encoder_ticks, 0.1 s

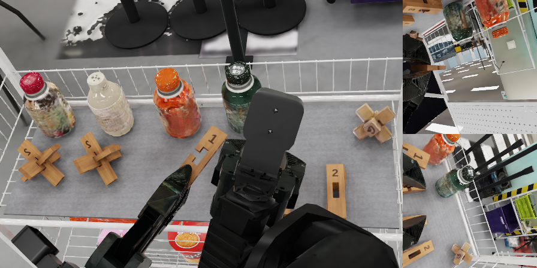R joints -17 -32 40 -114 -80 20 -66, 539 -117 145, 79 2 -61, -17 -95 -25, 41. L joints -5 23 -52 -88 96 -22 -21, 503 -13 141, 83 -53 16, -30 -18 94, 8. Camera 151 -202 733, 56 24 -79, 14 -97 -19
1851,1680,2498,747,1138,2281,1298,41,1988,2314,1455,1049,3139,1792,1810,8

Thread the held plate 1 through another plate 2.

1864,1616,2503,744,1162,2299,1364,42,1961,2354,1466,1067,3195,1879,1728,0
